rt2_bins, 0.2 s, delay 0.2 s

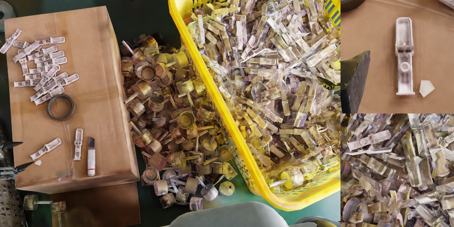R 421 -448 192, 75 32 -57, 40 -92 2, 101. L 352 438 91, 30 -64 -70, -91 -42 -1, 67. Camera 108 60 1105, 27 -5 -96, -18 -98 0

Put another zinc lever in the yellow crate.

0 128 128 128 128 128 128 0 134 120 114 128 129 128 160
